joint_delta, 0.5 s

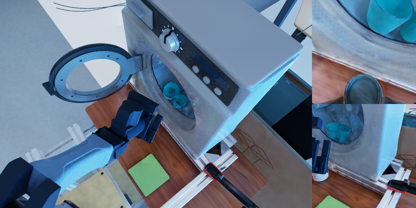R joints 22 87 38 8 1 1, 342 137 45, 70 27 -66, 36 -93 0, 74. Camera 196 -128 791, 27 37 -89, 81 -59 0

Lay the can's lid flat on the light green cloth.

R499501524497501498500
